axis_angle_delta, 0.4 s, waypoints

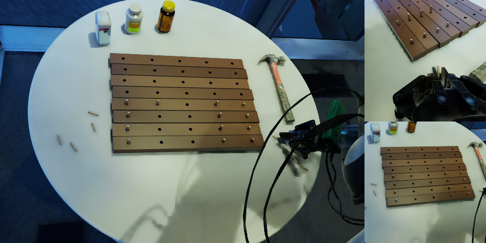R 532 -329 23, 35 64 -69, 87 -49 -2, 17. Camera 105 192 850, 48 -22 -85, -6 -98 21

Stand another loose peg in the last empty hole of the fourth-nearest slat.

position: 0.2 -0.3 -0.9; rotation: -0.98 -0.09 -0.20 1.5; gripper: 1.7
